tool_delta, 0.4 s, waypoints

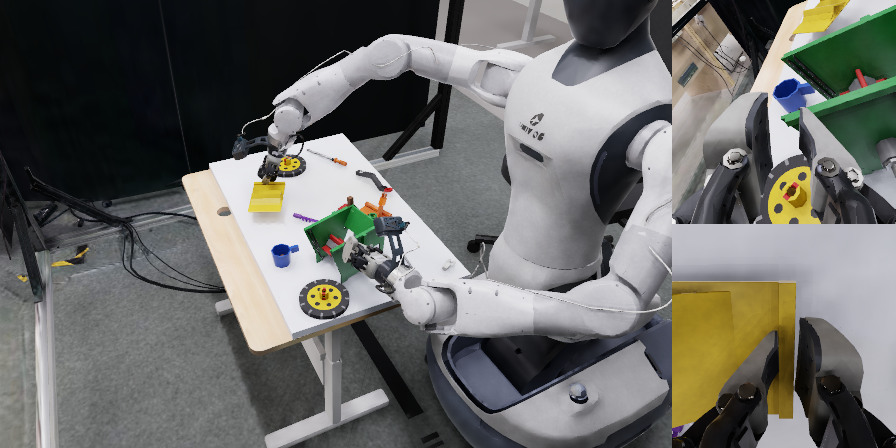R -213 908 1325, -36 93 3, 0 -3 100, 9. L 33 801 910, -64 2 77, 71 41 57, 15. Camera 971, 0 63 78, 100 0 0

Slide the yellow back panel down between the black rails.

R499451465511496478491 L500500500500500500499
